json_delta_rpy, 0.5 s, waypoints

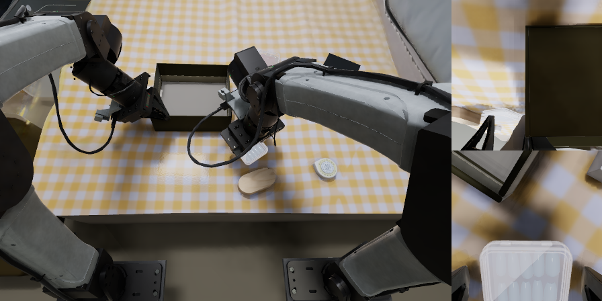R 304 -59 41, 12 12 -99, 58 -82 -3, 85. L 347 138 84, -4 -53 -84, 100 2 -6, 2. Camera 48 0 551, 41 -1 -91, -2 -100 0

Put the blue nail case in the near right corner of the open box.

{"right": {"position": {"x": -1.3, "y": -0.6, "z": -16.0}, "rotation": {"roll": -0.9, "pitch": 1.8, "yaw": 0.0}, "grip": 0.88}, "left": {"position": {"x": -0.1, "y": 0.0, "z": 0.0}, "rotation": {"roll": 0.0, "pitch": 0.1, "yaw": -0.1}, "grip": 0.00}}
